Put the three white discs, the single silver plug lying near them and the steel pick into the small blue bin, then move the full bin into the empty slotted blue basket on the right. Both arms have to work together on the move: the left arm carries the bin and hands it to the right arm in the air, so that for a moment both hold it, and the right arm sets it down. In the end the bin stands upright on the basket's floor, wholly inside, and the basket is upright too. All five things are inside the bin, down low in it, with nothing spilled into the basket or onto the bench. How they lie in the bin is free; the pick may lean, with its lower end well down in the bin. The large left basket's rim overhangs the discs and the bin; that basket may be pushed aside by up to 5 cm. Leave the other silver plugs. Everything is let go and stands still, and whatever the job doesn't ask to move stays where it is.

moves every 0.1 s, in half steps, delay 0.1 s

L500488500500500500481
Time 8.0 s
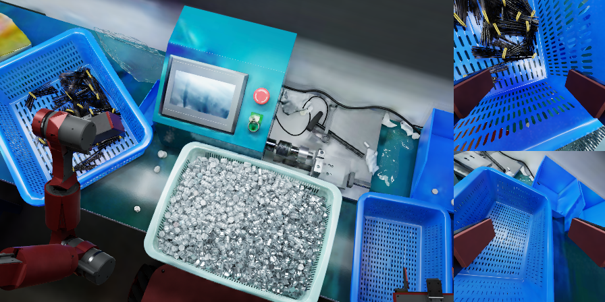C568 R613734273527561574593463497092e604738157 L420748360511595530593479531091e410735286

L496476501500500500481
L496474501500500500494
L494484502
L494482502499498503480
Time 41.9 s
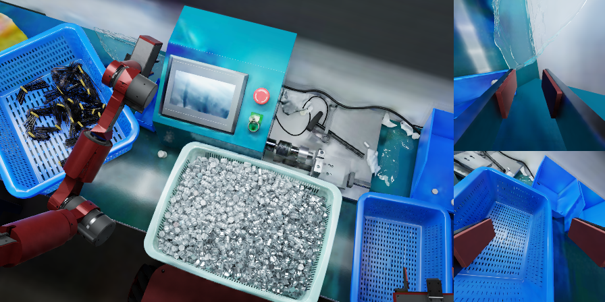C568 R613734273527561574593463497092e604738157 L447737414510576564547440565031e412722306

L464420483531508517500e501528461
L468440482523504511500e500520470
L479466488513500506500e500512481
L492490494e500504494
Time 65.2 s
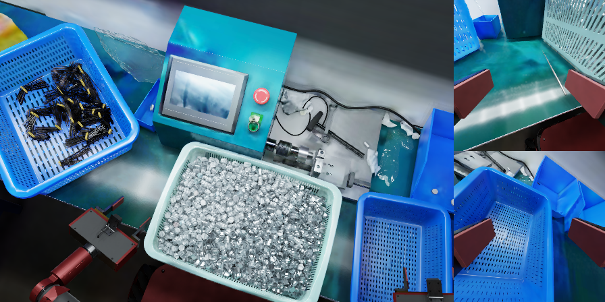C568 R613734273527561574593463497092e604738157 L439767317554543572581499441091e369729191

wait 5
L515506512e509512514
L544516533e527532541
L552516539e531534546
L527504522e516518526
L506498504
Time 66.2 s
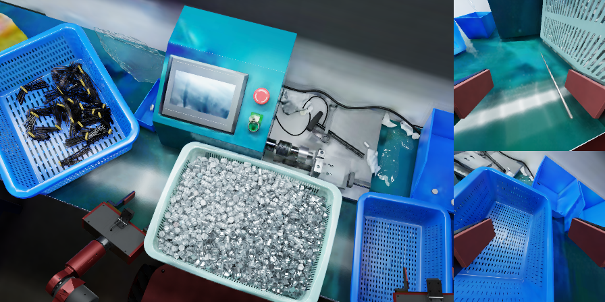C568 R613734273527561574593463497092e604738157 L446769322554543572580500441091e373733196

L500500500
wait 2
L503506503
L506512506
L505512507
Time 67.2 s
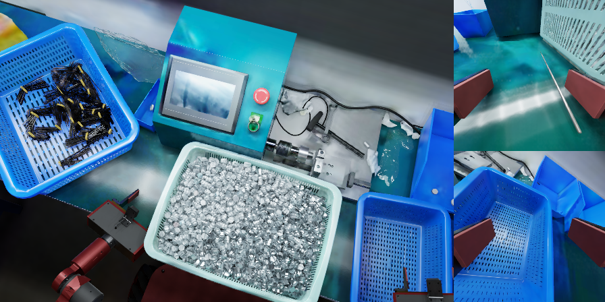C568 R613734273527561574593463497092e604738157 L448772323554543572580500440091e373734199

L497504503500504500484
L493502505500510500484
L492502503498510501495
L492502503498508501483
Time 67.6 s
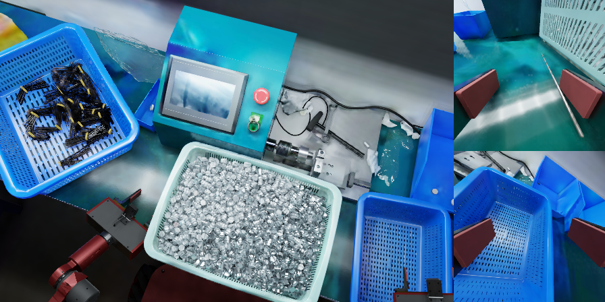C568 R613734273527561574593463497092e604738157 L448772324557543570578500437076e368735203

L493502505500508500484
L493502505500508500495
L492500503500506500500
L494502502500506500483
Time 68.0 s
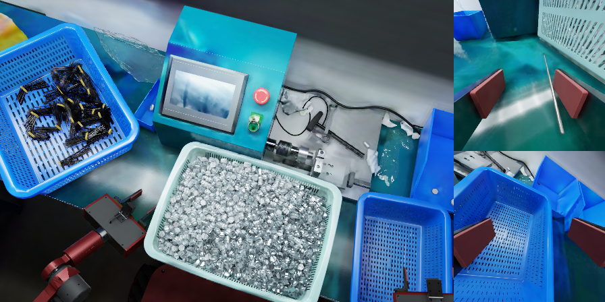C568 R613734273527561574593463497092e604738157 L446772325561543567574500433060e359736209

L494502502498506501484
L494502502498506501495
L496502501
L497500503500504500500
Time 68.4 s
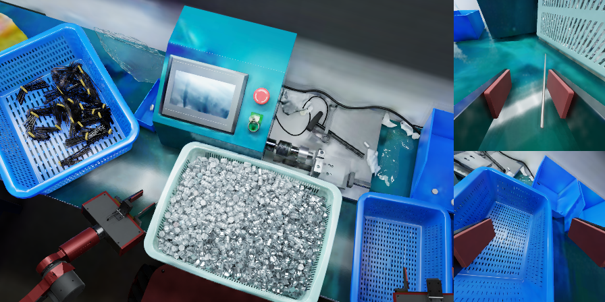C568 R613734273527561574593463497092e604738157 L446772325564543564571499429044e353735213

L496502501500506500500
L494502502500506500484
L494502502500504500484
L494500502500504500495
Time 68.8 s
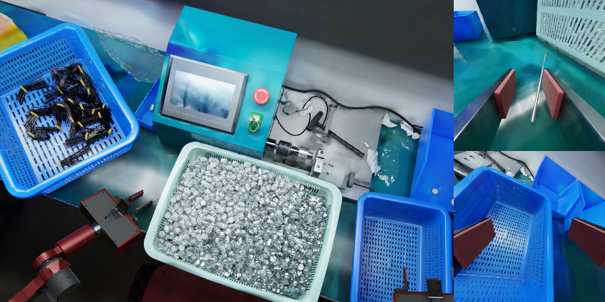C568 R613734273527561574593463497092e604738157 L445772326566543562568500427031e348735217

L496500501500506500500
L497500503
L495500504500504500500
hold
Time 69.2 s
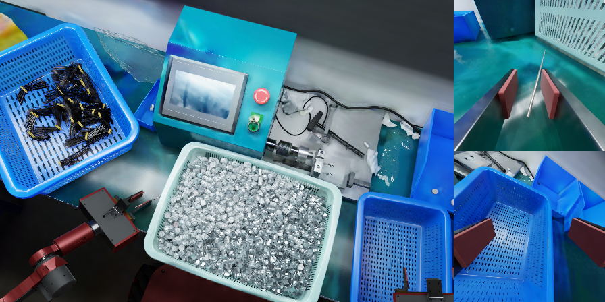C568 R613734273527561574593463497092e604738157 L444772326568543559566499425028e344734221

hold
hold
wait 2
L499498496493506511500
L498494494486512522500
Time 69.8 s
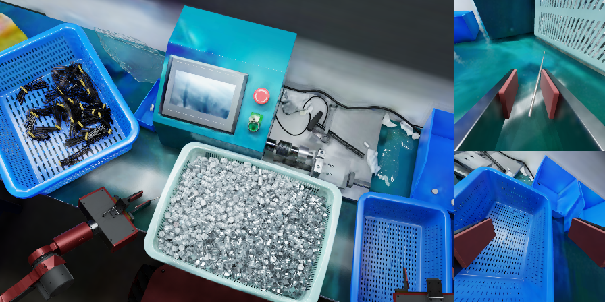C568 R613734273527561574593463497092e604738157 L444772326569545558564500424028e342733224

L496494495483514525500
L496494495485516524500
L497494497486516526500
L497494499485514524500
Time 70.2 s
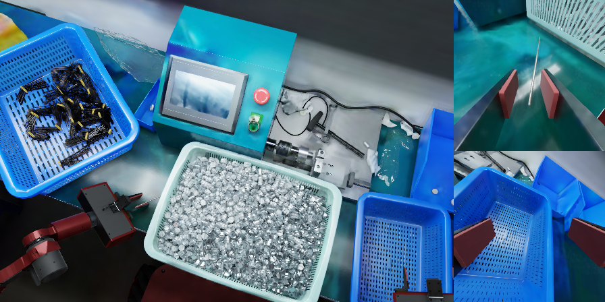C568 R613734273527561574593463497092e604738157 L442772324564564543556501417028e337733240

L497494497485514524500
L497494497485514524500
L497494497487514524500
L499492496487514524500
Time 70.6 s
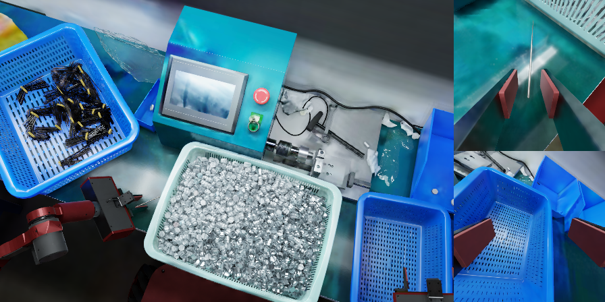C568 R613734273527561574593463497092e604738157 L442772322554579528547500411028e337733260

L500496500492508513500
L502498506
L501504502
L500504500
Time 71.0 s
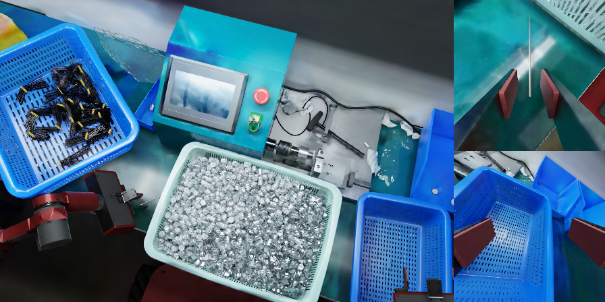C568 R613734273527561574593463497092e604738157 L442771323549585522542500409028e340732271

L500504500
L502504499
hold
hold
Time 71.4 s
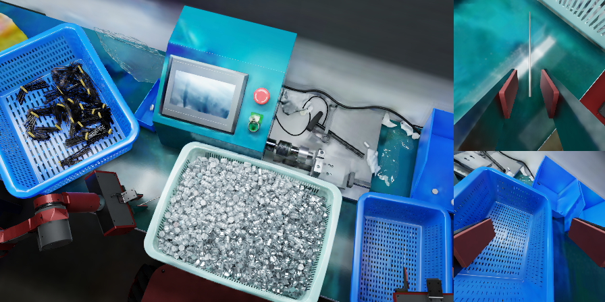C568 R613734273527561574593463497092e604738157 L442772323548585522542499409028e340732270

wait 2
L500506500500500500495
L502512499500500500495
L502510499500500500495
L500504500500500500495
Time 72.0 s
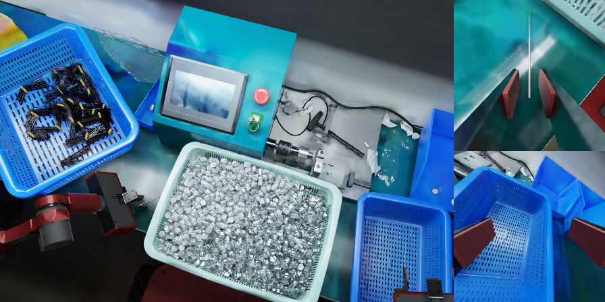C568 R613734273527561574593463497092e604738157 L442773323548585522543499410021e340732270

L500504500500500500495
L499504498500500500495
L499500496500502500495
L497500497500502500495
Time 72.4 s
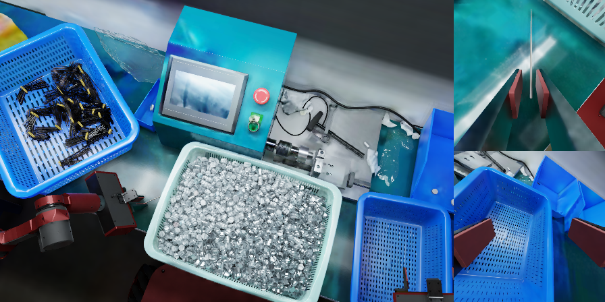C568 R613734273527561574593463497092e604738157 L442773323549584523543500410015e340732269

L499500498500500500495
L499500498500500500495
L500500500500500500495
L500500500500500500495
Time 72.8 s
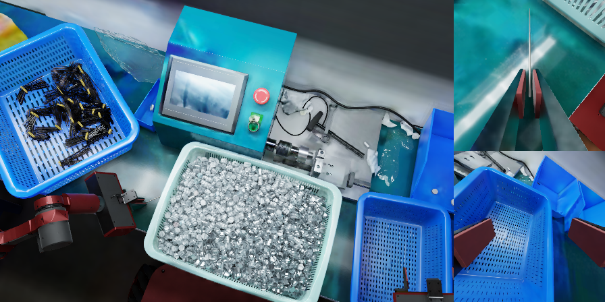C568 R613734273527561574593463497092e604738157 L442773322549584522542500409006e339732269

hold
hold
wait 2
L500488500500500500508
L500476500
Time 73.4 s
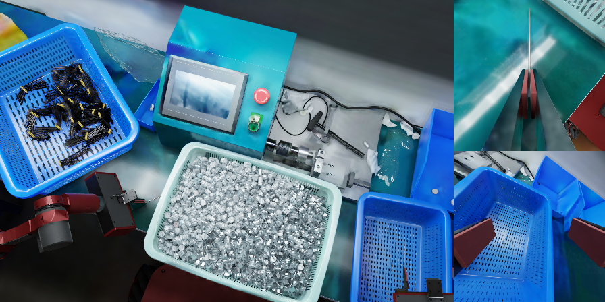C568 R613734273527561574593463497092e604738157 L441773322549584522542500409002e339732269

L500484500
L498484501
L496476501
L496484501
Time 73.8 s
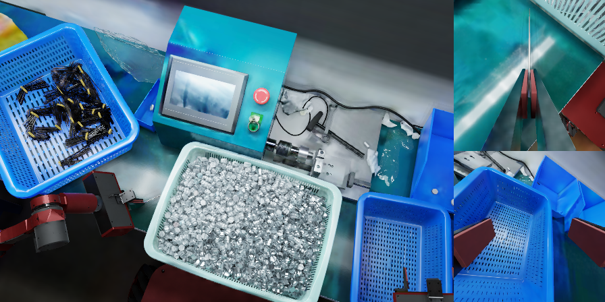C568 R613734273527561574593463497092e604738157 L441769322549585522542499409002e339732270

L498496501
hold
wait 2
L501498502498498501500e505502502
L501492504496494501500e515506507
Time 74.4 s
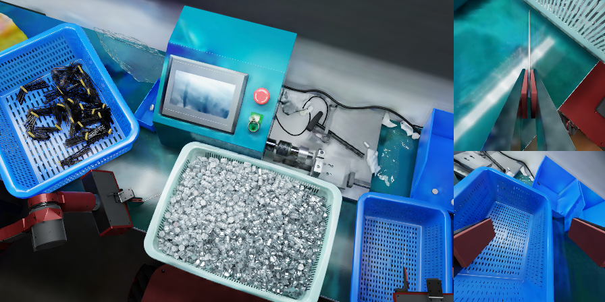C568 R613734273527561574593463497092e604738157 L441768322548585522542499409002e340732272

L503484509497490503500e526510514
L505476513495486504500e540514522
L505470515491482505500e550514529
L503462516492478507500e561516536
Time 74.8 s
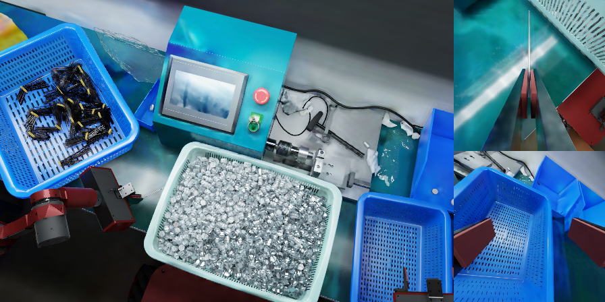C568 R613734273527561574593463497092e604738157 L441764324544587522550497414002e346734275

L503454516492476507500e569514539
L502448516492474507500e577510545
L499442515492472507500e580506548
L494438513493470509500e586500550
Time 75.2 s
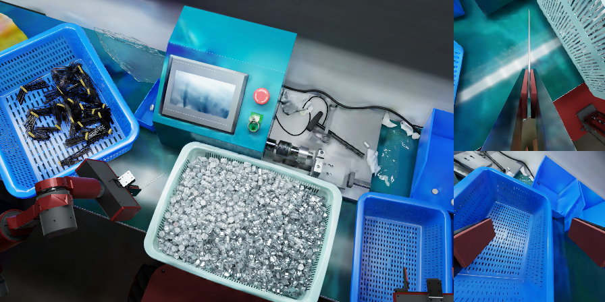C568 R613734273527561574593463497092e604738157 L440753327533592524568495427002e363736285

L493434511494470508500e587494550
L492434507496472506500e584490547
L489436504498472505500e582484545
L486440503500474506500e577480543
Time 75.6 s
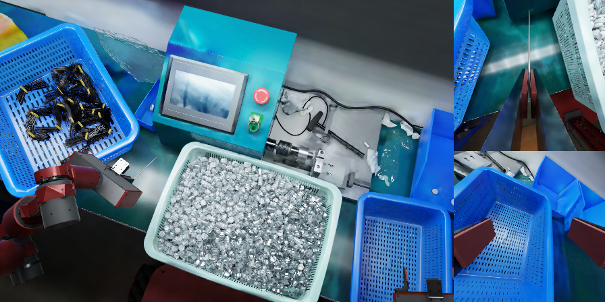C568 R613734273527561574593463497092e604738157 L438741329523594526582496442002e378735294

L484444502500478506500e571478539
L485448501499480504500e565476534
L487458500499484504500e552480526
L491470499501488504500e536484519
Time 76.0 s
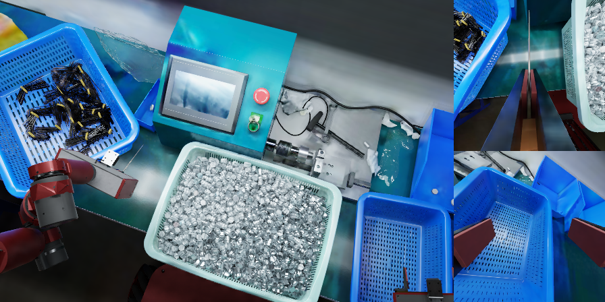C568 R613734273527561574593463497092e604738157 L435730329514595529590500457002e392731301

L496482499501492502500e520490510
L498492501e508496504
hold
hold
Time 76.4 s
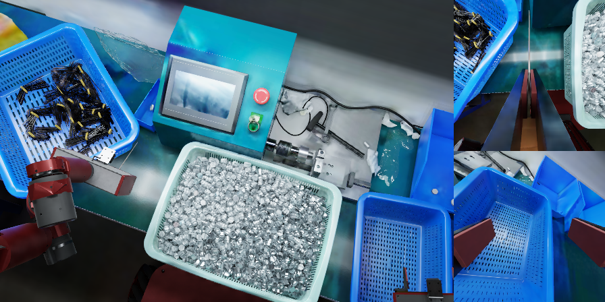C568 R613734273527561574593463497092e604738157 L434727329511595530592501461002e397729304

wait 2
L501500502e498500501
L503500514501500502500e499496504
L506500530501498504500e504492511
L511498543500494506500e506486517
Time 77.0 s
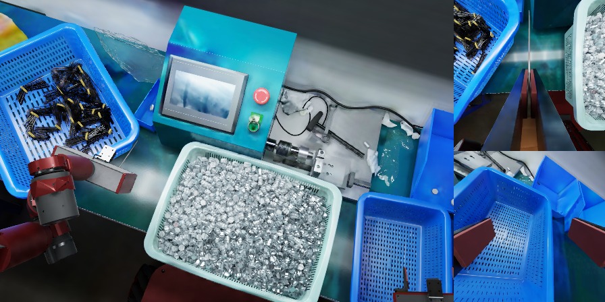C568 R613734273527561574593463497092e604738157 L434727331510595530592502462002e397728304

L511498555499494509500e511480524
L511498568497494510500e512476528
L508498578497490510500e513472530
L507498587494490508500e514468533
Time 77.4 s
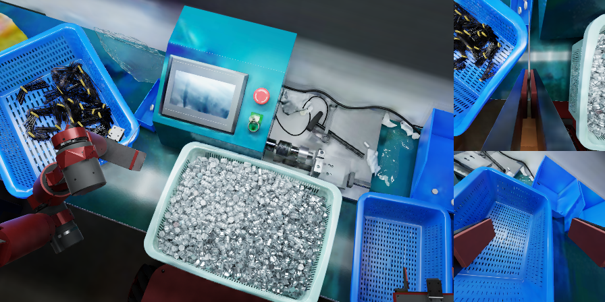C568 R613734273527561574593463497092e604738157 L436727344502596529594508467002e399723309

L502498590492492507500e516464535
L496502592489490506500e516462535
L495504593486490503500e516458535
L489506591483492500500e518456534
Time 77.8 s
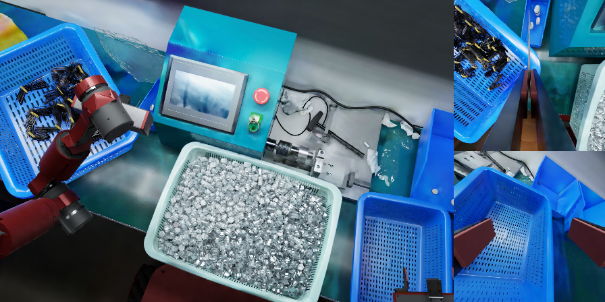C568 R613734273527561574593463497092e604738157 L436727364495597522596511473002e402716316

L487508583482494498500e518454532
L489512576482494496500e518454532
L492516567480496492500e518454528
L494518555481498488500e517454526
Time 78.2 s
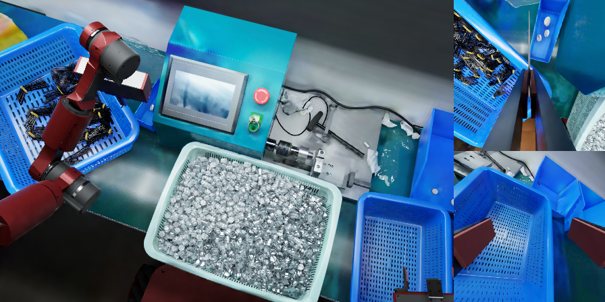C568 R613734273527561574593463497092e604738157 L434730381496600507597506475002e406706323

L497520546480498486500e515454524
L503520533480500486500e514454523
L511520524482502485500e516458520
L512520517484504484500e514460516
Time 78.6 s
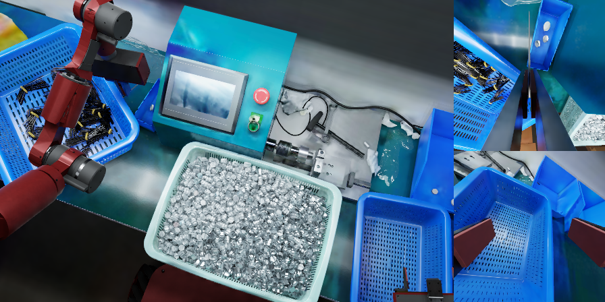C568 R613734273527561574593463497092e604738157 L433735389506600492597492476002e409697328

L516516509486504486500e511466513
L516514503487504488500e510470511
L515512499490504489500e507476508
L513506500495502491500e504484505
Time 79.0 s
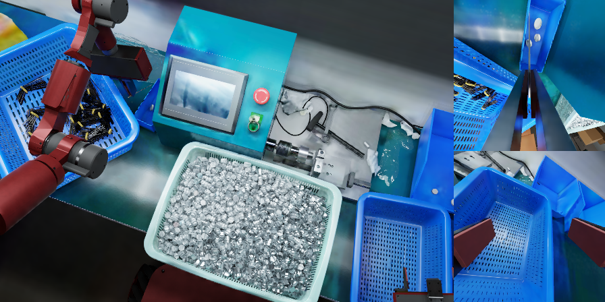C568 R613734273527561574593463497092e604738157 L436739391515597481594480474002e412690331

L508504499e503490503
L504502501e501494502
hold
hold
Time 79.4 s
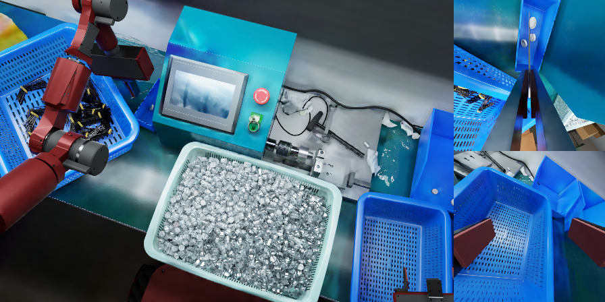C568 R613734273527561574593463497092e604738157 L438740391518596479594477474002e413689331

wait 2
L504526505501502502500e500498500
L508576512503506508500e502504499
L506584511503508508500e501506497
L501542504e501504497
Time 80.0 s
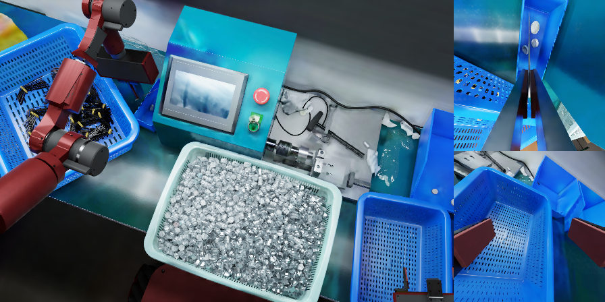C568 R613734273527561574593463497092e604738157 L439749393515597480593480471002e413688332

L500508500
hold
hold
hold
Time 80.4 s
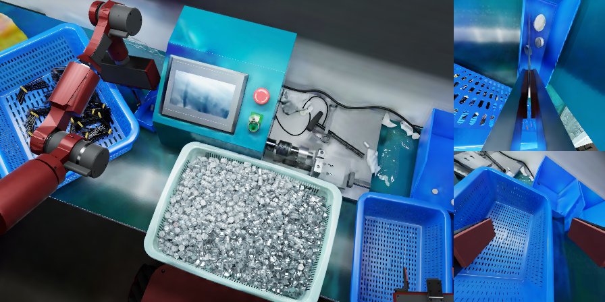C568 R613734273527561574593463497092e604738157 L439753393514597480593481470002e413689331

hold
L500500500500500500540
L500500500500500500540
L500500500500500500526
L500500500500500500509
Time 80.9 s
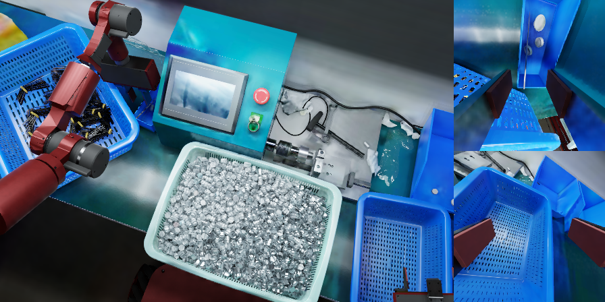C568 R613734273527561574593463497092e604738157 L439753393514597480593481470046e413689331

hold
hold
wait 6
L500504511506506498500e499510496
L502510535523522494500e494526489
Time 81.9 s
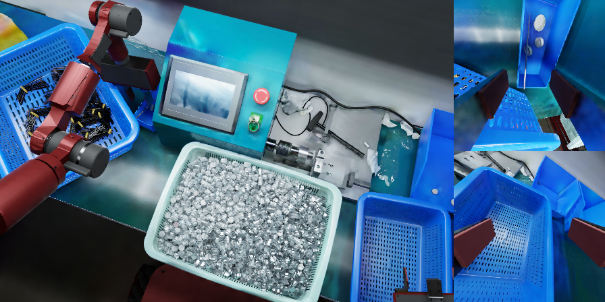C568 R613734273527561574593463497092e604738157 L439753393514597481593480468051e413690331

L503512558540536492500e489546481
L505510564545544495500e485552476
L507504555541542496500e486544479
L506500534527528499500e490530484
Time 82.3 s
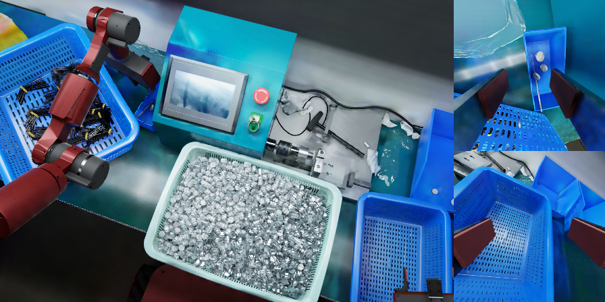C568 R613734273527561574593463497092e604738157 L441753405517598505579489439051e411697328

L500500513511510500500e495512493
hold
hold
hold
